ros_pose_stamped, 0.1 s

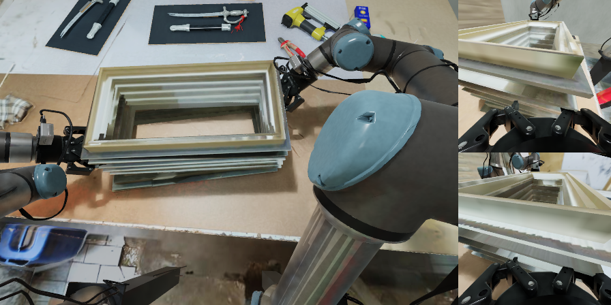R 646 -178 95, -26 68 -68, 93 36 0, 88. L 449 323 102, 25 -69 -68, -94 -35 1, 88. Camera 199 -75 735, 38 3 -93, 4 -100 -2
right_pose: {position: {x: 0.6459, y: -0.1777, z: 0.0948}, orientation: {x: -0.519, y: -0.756, z: -0.228, w: 0.328}}
right_gripper: {position: 0.0876}
left_pose: {position: {x: 0.4494, y: 0.3228, z: 0.1020}, orientation: {x: 0.755, y: -0.520, z: 0.326, w: 0.230}}
left_gripper: {position: 0.0876}

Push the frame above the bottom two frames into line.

right_pose: {position: {x: 0.6449, y: -0.1795, z: 0.0967}, orientation: {x: -0.521, y: -0.754, z: -0.228, w: 0.328}}
left_pose: {position: {x: 0.4495, y: 0.3230, z: 0.1022}, orientation: {x: 0.755, y: -0.520, z: 0.326, w: 0.231}}
